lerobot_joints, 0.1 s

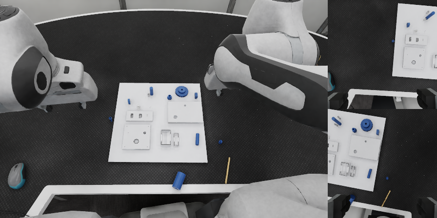R joints 0 -38 -1 -159 1 119 44, 322 -250 304, -4 2 -100, 0 -100 -2, 78. L joints -1 -38 -1 -158 -1 119 46, 330 240 311, -2 0 -100, -3 -100 0, 78. Camera -11 13 809, 51 -8 -86, -14 -99 0
{"right_j1.pos": 0.4, "right_j2.pos": -37.9, "right_j3.pos": -1.1, "right_j4.pos": -159.1, "right_j5.pos": 0.6, "right_j6.pos": 119.1, "right_j7.pos": 44.0, "right_grip.pos": 100, "left_j1.pos": -1.0, "left_j2.pos": -37.8, "left_j3.pos": -0.7, "left_j4.pos": -158.1, "left_j5.pos": -0.6, "left_j6.pos": 119.3, "left_j7.pos": 45.5, "left_grip.pos": 100}

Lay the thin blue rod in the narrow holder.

{"right_j1.pos": 0.6, "right_j2.pos": -36.6, "right_j3.pos": -0.7, "right_j4.pos": -159.7, "right_j5.pos": 1.0, "right_j6.pos": 120.1, "right_j7.pos": 44.9, "right_grip.pos": 100, "left_j1.pos": -1.0, "left_j2.pos": -37.8, "left_j3.pos": -0.7, "left_j4.pos": -158.1, "left_j5.pos": -0.6, "left_j6.pos": 119.3, "left_j7.pos": 45.5, "left_grip.pos": 100}
